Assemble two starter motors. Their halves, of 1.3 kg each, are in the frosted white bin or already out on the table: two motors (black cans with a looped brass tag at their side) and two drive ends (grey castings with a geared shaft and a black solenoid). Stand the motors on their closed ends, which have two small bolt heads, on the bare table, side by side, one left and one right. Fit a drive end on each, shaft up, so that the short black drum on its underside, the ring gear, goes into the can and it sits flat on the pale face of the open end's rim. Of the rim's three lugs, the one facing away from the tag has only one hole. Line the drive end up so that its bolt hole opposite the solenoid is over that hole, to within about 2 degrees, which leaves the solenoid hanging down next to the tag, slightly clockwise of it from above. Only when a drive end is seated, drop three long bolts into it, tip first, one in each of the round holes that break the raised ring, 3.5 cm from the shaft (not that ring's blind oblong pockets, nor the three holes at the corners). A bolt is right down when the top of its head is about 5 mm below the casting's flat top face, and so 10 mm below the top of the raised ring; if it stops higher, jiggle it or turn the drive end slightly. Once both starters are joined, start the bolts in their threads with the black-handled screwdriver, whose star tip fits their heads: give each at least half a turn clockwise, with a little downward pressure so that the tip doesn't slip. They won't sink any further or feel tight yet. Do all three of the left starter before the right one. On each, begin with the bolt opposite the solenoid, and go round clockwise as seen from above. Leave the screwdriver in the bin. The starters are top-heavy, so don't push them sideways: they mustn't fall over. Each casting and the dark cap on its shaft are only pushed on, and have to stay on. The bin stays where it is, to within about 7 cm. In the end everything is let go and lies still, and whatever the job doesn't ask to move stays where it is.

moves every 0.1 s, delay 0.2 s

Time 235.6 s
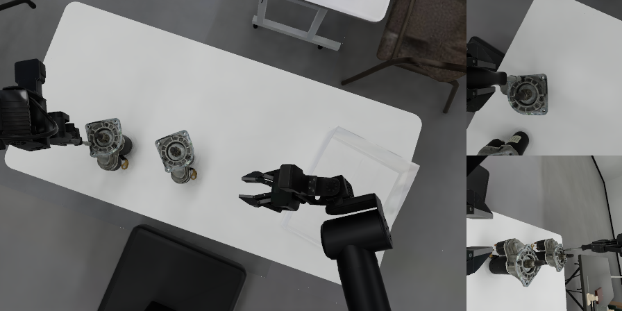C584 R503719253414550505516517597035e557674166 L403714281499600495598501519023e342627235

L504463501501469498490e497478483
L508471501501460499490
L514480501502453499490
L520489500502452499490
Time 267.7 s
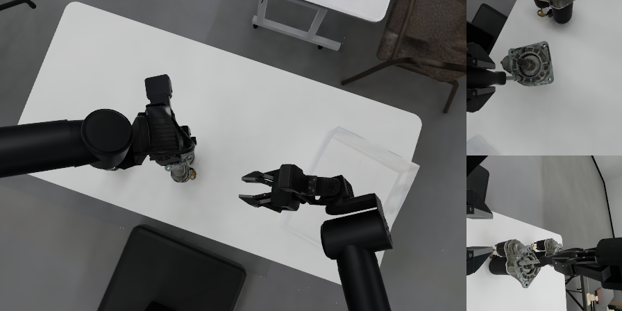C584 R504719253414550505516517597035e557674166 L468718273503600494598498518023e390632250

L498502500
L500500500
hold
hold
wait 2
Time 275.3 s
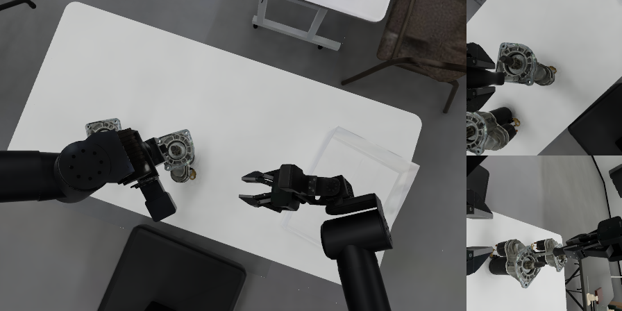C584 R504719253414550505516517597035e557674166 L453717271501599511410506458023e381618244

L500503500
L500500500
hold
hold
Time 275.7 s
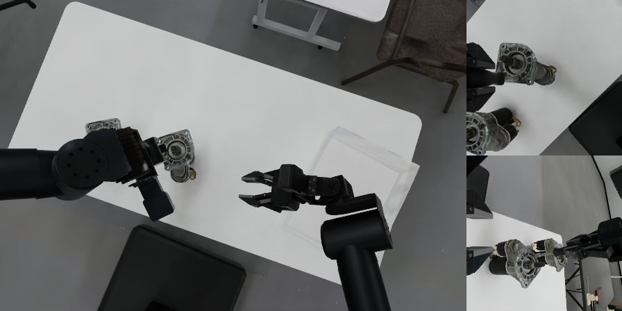C584 R504719253414550505516517597035e557674166 L452717271501599511409506459023e380619244

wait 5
L500500499501504500490
L499501499501509500490
L499501499501515500490
L499500499501518500490
L499499499501518501490
L499499499501518501490
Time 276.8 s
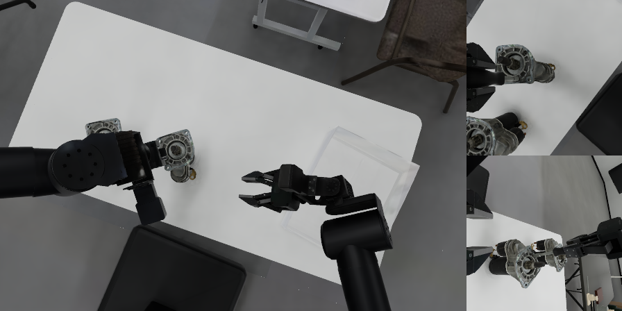C584 R504719253414550505516517597035e557674166 L452717270503599512403506475023e379619244

L499499499502519500490
L499500499502518500490
L499501498502518500490
L500501498502519501490e496506503
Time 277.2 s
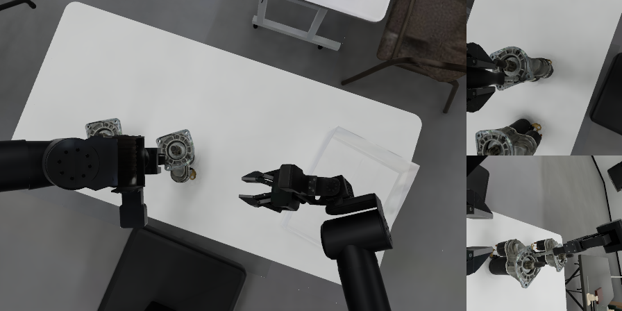C584 R504719253414550505516517597035e557674166 L452717270505599514400505500023e378619244

L500501499501519501490e497507504
L500501499500518500490
L500501500500518500490
L501500500500519501490
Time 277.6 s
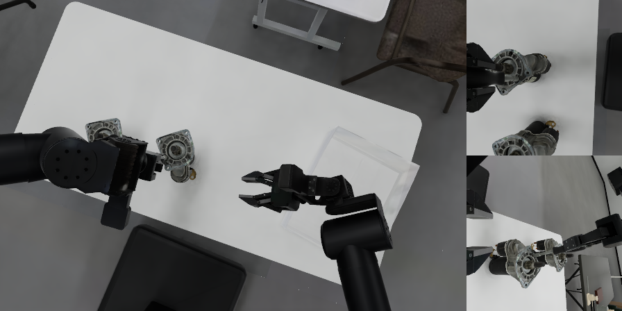C584 R504719253414550505516517597035e557674166 L451718269508599515405503532023e377621245

L501499499500519501490
L501499499500518501490
L501500500500519501490
L502500500500519502490
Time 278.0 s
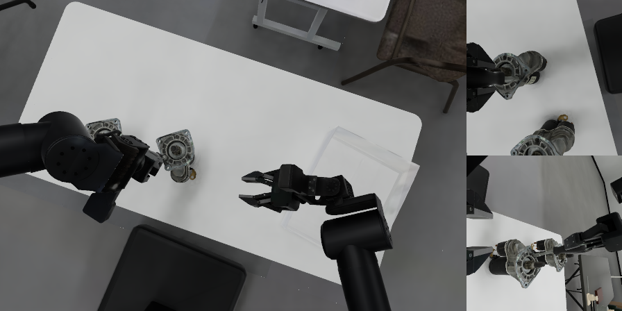C584 R504719253414550505516517597035e557674166 L451718270510599513418501557023e378622246

L502501499500518502490
L502501499500519501490e505510505
L502501499499519501490e504512506
L502501499499519501490
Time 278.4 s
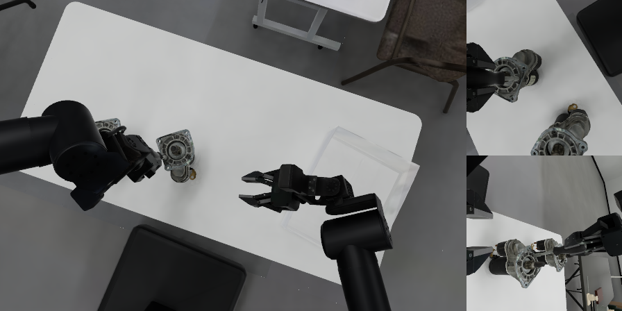C584 R504719253414550505516517597035e557674166 L451718270511599511437498578023e382623247

L502501499499519501490
L502501499499519502490
L502501498499519502490
L502501498499519501490
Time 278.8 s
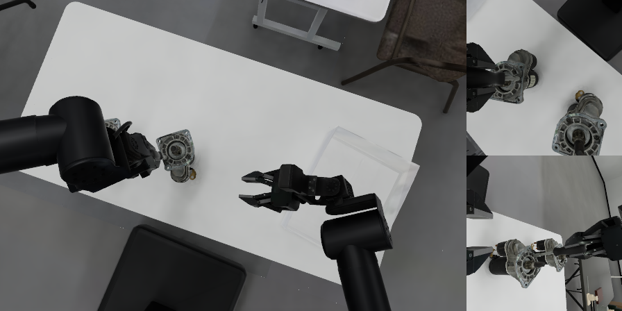C584 R504719253414550505516517597035e557674166 L451718271512599508462497593023e383626248

L501501498499519501490
L500501498499519502490
L500501497499519502490
L500502497499519501490
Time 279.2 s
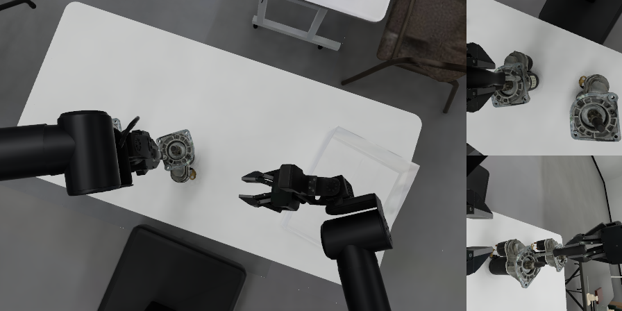C584 R504719253414550505516517597035e557674166 L451718272512599504490497599023e384628249

L500501498499519501490
L498502498499519502490
L498502498500519502490
L497502499500518502490
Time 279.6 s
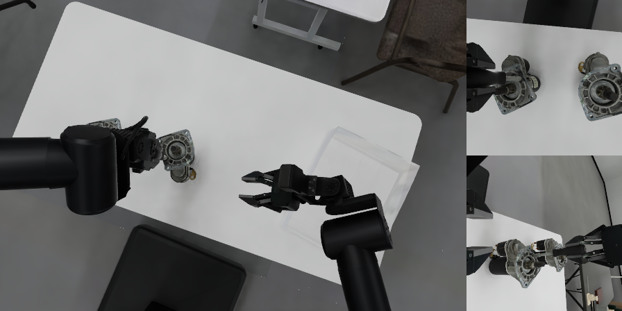C584 R504719253414550505516517597035e557674166 L452718272511599501516498599023e383627248

L497502499499518501490e493500500
L497502499499519501490e492501500
L497502499500518501490
L497502499500518502490
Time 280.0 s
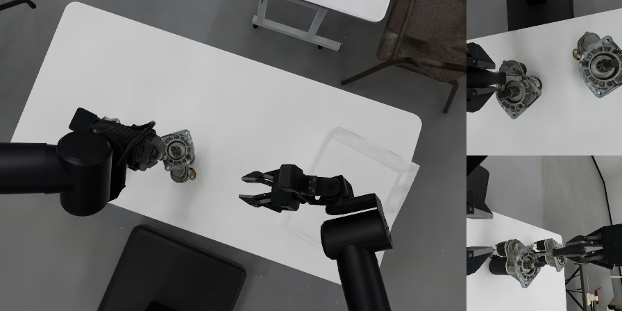C584 R504719253414550505516517597035e557674166 L453718272510600498547498588023e381625248

L497501500500518502490
L497501500500518501490
L497501501500518501490
L497501501500518501490
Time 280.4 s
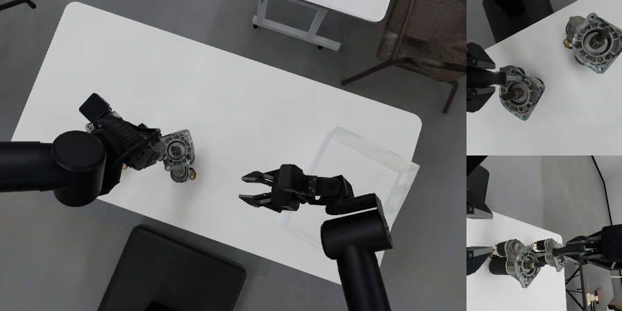C584 R504719253414550505516517597035e557674166 L453718272507600496570498572023e379625247

L497502501500518501490
L498502502500518501490
L498502502500518501490
L498503502500518501490
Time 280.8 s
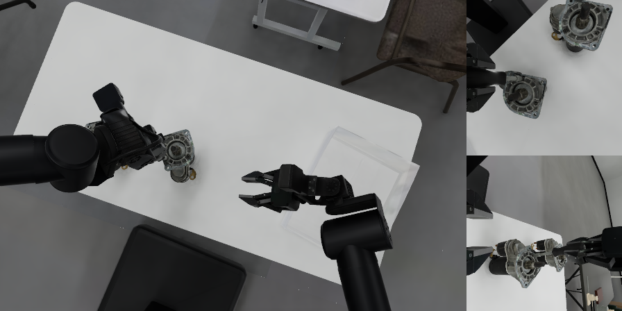C584 R504719253414550505516517597035e557674166 L453718272505600494588498548023e377626248

L498503502500518501490
L499502502500518501490
L499502502500509501490
L499502501
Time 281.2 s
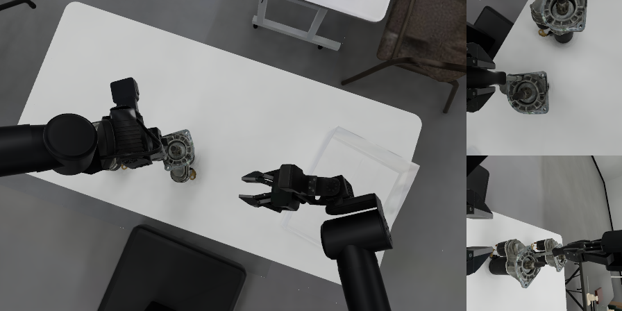C584 R504719253414550505516517597035e557674166 L453718272503600494598499521023e377627248

L499502500
L499501500
L500500500
hold
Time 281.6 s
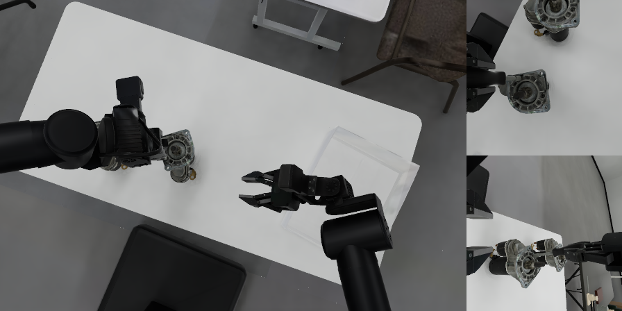C584 R504719253414550505516517597035e557674166 L453718272502600494599499517023e377628248

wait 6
L500485500
L500470500
L514462498499501496490
L527462495498501493490
L539483491496500489490
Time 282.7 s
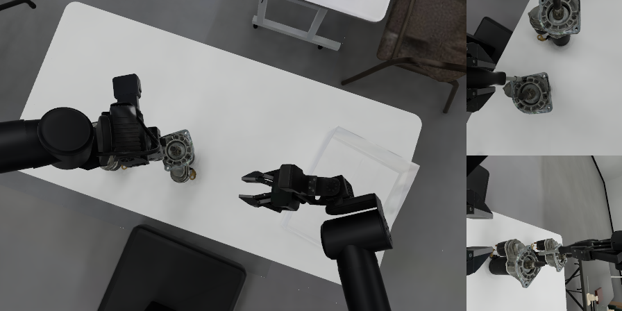C584 R504719253414550505516517597035e557674166 L453711271501600492599500517023e377626248

L547503489493500486490
R503504501504505502500 L544518486491500486490
R506508501507510504500 L542521487491500485490
R508512498507512505495 L538520488491500487490
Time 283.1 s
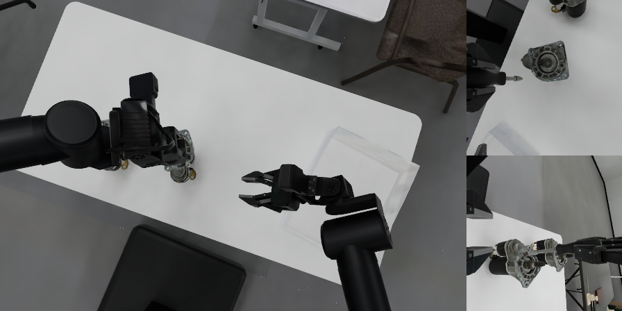C584 R504719253413550507517515597035e557674165 L468707268517597484597486518023e381628249

R506511498507513505495 L534519489492500489490
R498513500504509504500 L529515491495500492490
R490515502502504502500 L523511493496500494490
R490509502 L514504496498501496490e505513502
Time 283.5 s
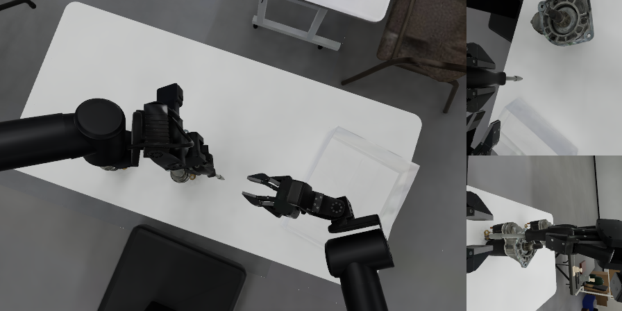C584 R506723254414543527533507594031e559677157 L483715263533591474594472521023e387638252

R495504499 L506500499
L503497500
L501497501
L501498501
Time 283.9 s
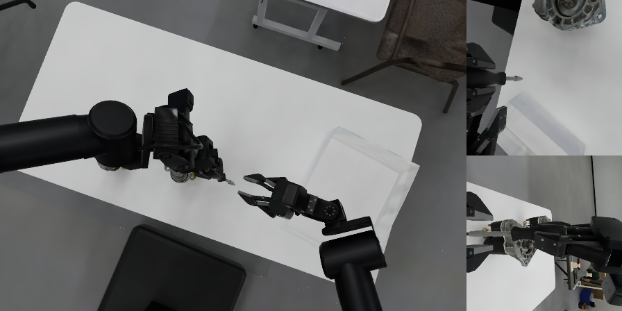C584 R504726254414541530535506593030e559679156 L487718261536589471593469520023e390642253

L501497501
L501498501
hold
hold
hold
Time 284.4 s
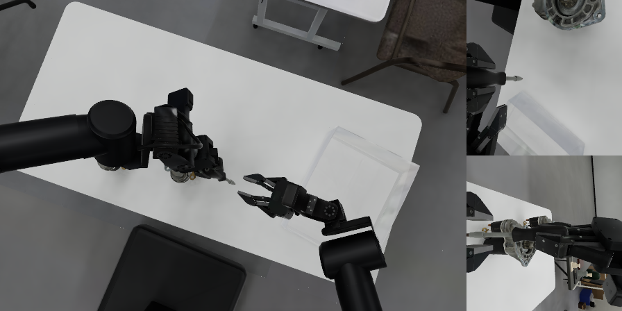C584 R504726254414541530535506593030e559679156 L487717262536589471593469521023e390642253

R490505504501500501500
R480510508503499501500
R477512508
R480511507
R485508505
R488506503
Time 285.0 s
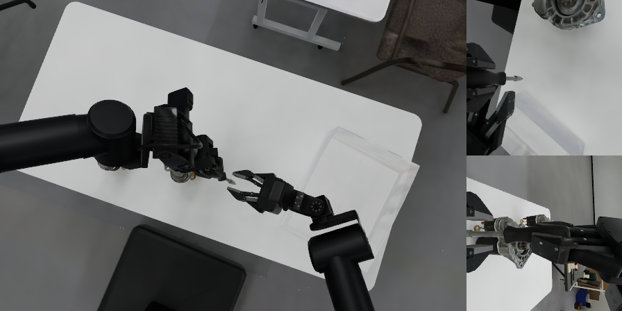C584 R496730257413539530534503594030e557682160 L487717262536589471593469521023e389642253

R495503502
R499501501
R501501500500500500470
R501501500500500500470
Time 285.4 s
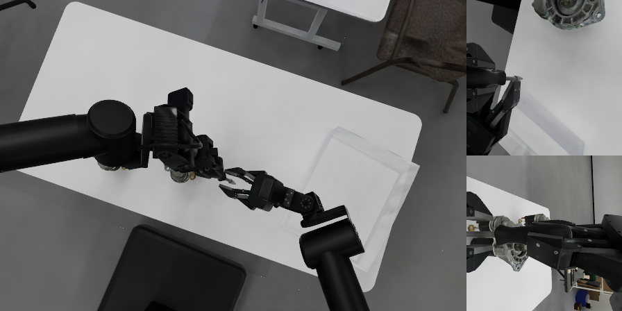C584 R492731259413539530534503594030e555684162 L487717262536589471593468521023e389642253

R500500500500500500482
R500500500500500500493
R500500500500500500493
R500500500500500500493
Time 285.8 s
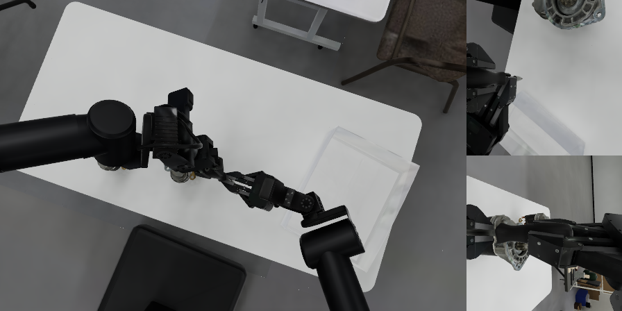C584 R492732259413539530534503594007e555684162 L487717262537589471593468520023e389642253

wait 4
L500500500500499500518
L500500500500499500518
L500500500500500500516
L500500498500501500505
hold
hold
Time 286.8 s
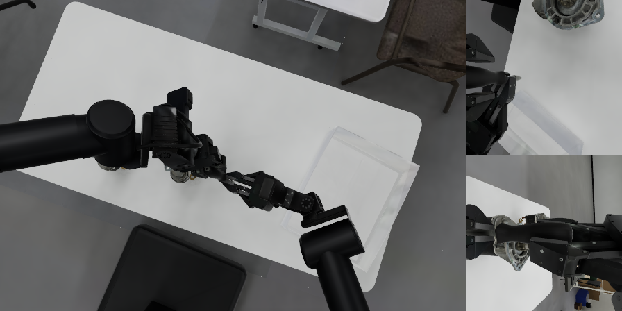C584 R492732259413539530534503594008e555684162 L487717262537589472592468521040e389642253

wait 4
L497494502
L494487504
L491476508
L489469510
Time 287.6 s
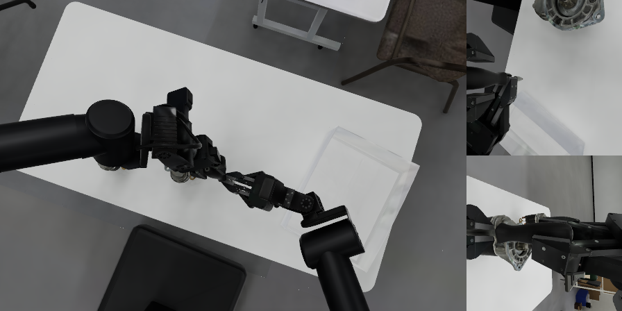C584 R492732259413539530534503594008e555684161 L487716262536589471593469520040e389641253

R516500494499502497493 L488467512
R533501489498503494493 L488467512
R551502485496505489493 L490472511
R556501483495507487493 L492476509
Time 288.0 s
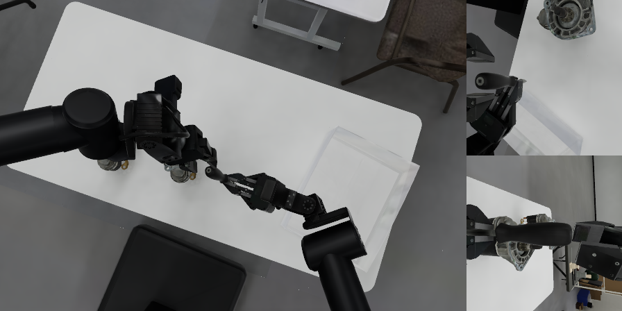C584 R496732257414542531535503594008e557682159 L482705265536589471593469520040e384637252

R558499482495508486493 L496487505
R557500481494508485493 L499495503
R556500482493508484493
R556499482492508484493
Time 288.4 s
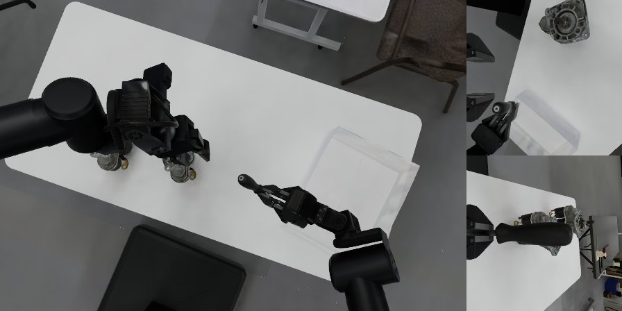C584 R518733250427559534545503589008e562674149 L479697268536589472593468520040e381634251

R555498483492508485493
R554498483492509485493e502491485
R553501483491509485493e501494489
R551503483491508485493
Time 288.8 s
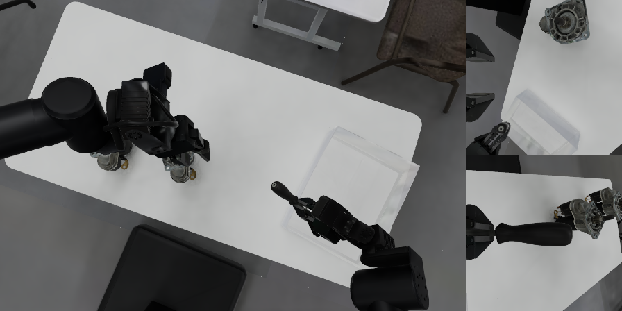C584 R541733242447578533555503583008e564667142 L479697268536589472593468520040e381634251

R548516485490508486493
R545526486490509486493
R533542488488509487493
R524550492488508487493
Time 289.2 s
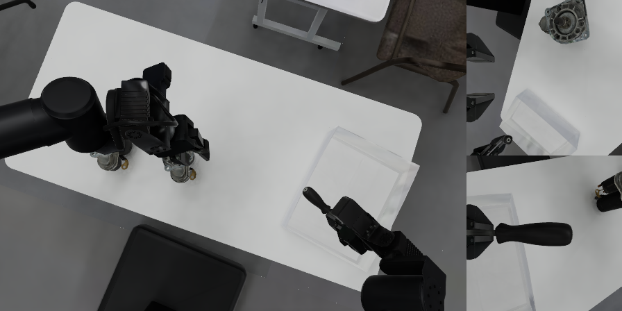C584 R561738235468591526565501576008e564665141 L479697268537589472593468521040e381634251

R517556493488507488493
R516557492489507489493
R514556493490507491493
R513555493490506492493e484531527
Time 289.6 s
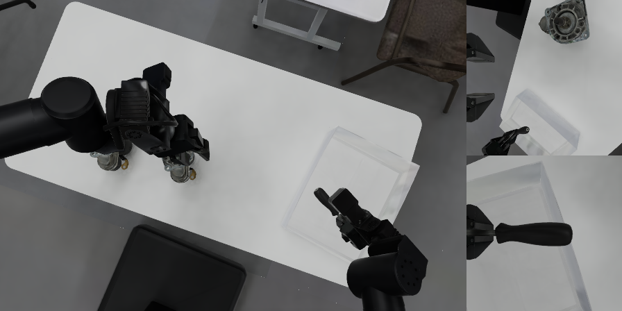C584 R572758232488598513574500567007e562671149 L479697268537589472593468521040e381634251

R511548494492504494493e484529522
R504543494495503497493
R505530497498502498493
R502521498
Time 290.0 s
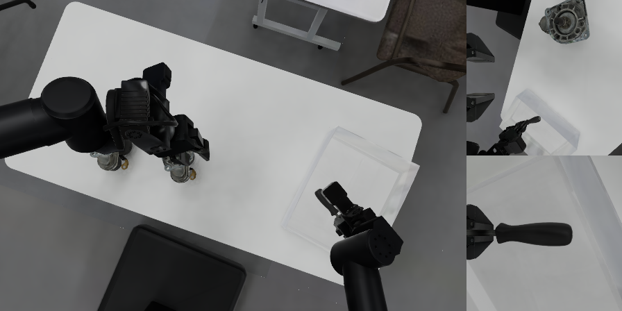C584 R576778230499600502579500562007e557681159 L479697268537589472593468521040e381635251

R503514498
R501511499
R502505499
R501502500
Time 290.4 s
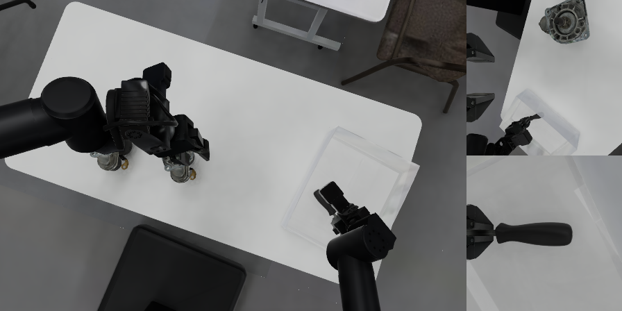C584 R577786230500600500579500561008e554686162 L479697268537589472593468521040e381635251

hold
R501501499
R501501499
R501501498
R501501499
hold
R501501499500500500523
R501501498500500500523
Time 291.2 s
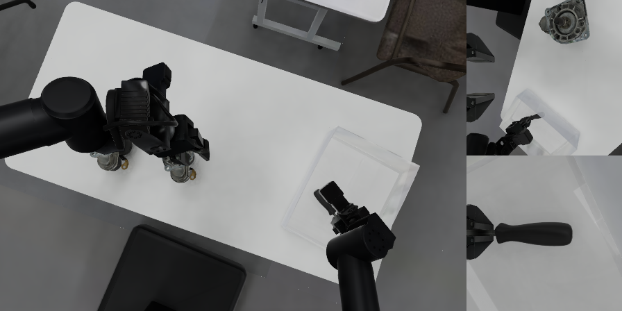C584 R577787230500600501579500561008e554686163 L479697268537589472593468521040e381635251

R500501499500500499518
R501499500500500499505
hold
hold
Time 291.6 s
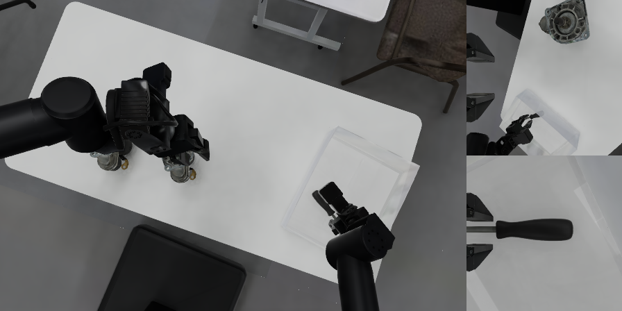C584 R577787230500600501579500561029e554686162 L479697268537589472593468521040e381635251

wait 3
R500493500
R500485500
R500475501
R500468501
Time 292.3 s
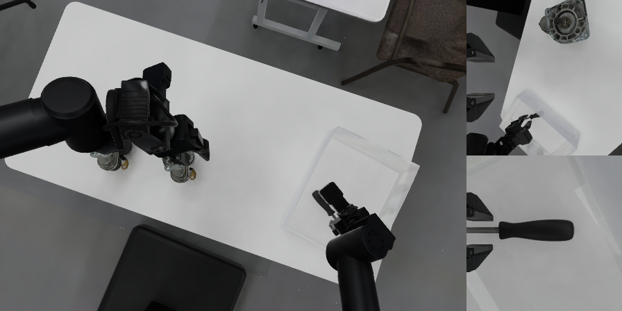C584 R577785229500600500579500561029e555685162 L479697268537589472593468521040e381635251

R501463502
R501460502
R500462502
R500465502
